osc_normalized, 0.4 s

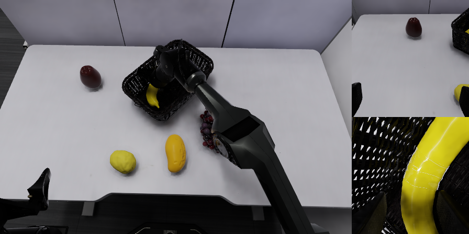R 482 74 49, 27 35 -90, -11 -91 -39, 50. L 122 297 235, 87 5 -49, 2 -100 -6, 100. Camera 24 -22 693, 47 2 -88, 4 -100 0

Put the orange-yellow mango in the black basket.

[-0.220, 0.032, 0.371, -0.036, -0.069, 0.050, 0.00, 0.000, 0.000, 0.000, 0.000, 0.000, 0.000, -1.00]
